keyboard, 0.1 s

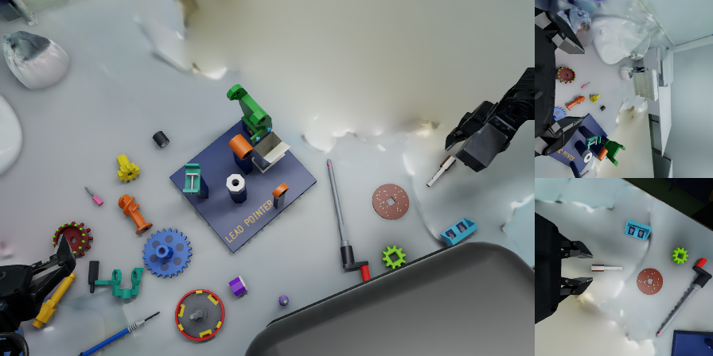R 396 851 275, -12 98 -14, -74 1 67, 41. L -339 623 73, -9 58 81, 99 1 10, 107. Camera 907, 0 97 25, 100 0 0

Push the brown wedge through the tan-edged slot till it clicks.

R> f2 x1
